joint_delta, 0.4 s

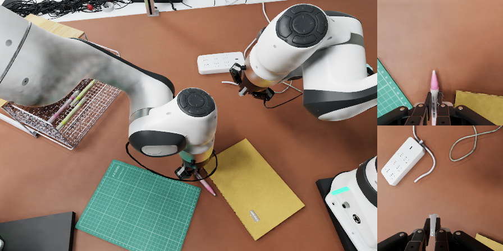R joints 37 -22 8 -165 -41 158 130, 302 -262 173, 42 -1 -91, -67 -68 -30, 12. L joints -56 40 -24 -106 23 141 -124, 135 -93 15, 0 0 -100, 52 -86 0, 12. Camera -133 -55 716, 53 -5 -85, -13 -99 -3

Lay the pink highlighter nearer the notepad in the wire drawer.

R500500500500500501500488 L524459478477480495518488
